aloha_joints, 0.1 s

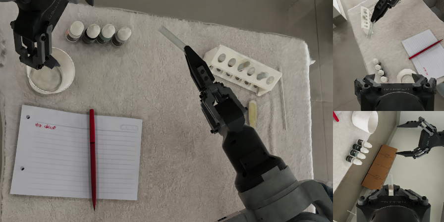R joints 2 3 -81 123 -42 -17 18, 464 -209 187, 82 53 -20, -3 39 92, 11. L joints -15 -57 57 -92 -25 33 60, 471 -61 152, 1 -48 -88, -93 32 -19, 89. Camera 281 24 700, 18 -37 -91, 9 -92 39
[-0.254, -0.993, 1.000, -1.604, -0.437, 0.578, 1.041, 0.88, 0.043, 0.056, -1.421, 2.155, -0.726, -0.291, 0.311, 0.11]

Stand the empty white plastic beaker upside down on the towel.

[-0.217, -0.954, 1.009, -1.624, -0.496, 0.622, 0.999, 0.88, 0.097, 0.015, -1.379, 2.191, -0.778, -0.230, 0.112, 0.04]
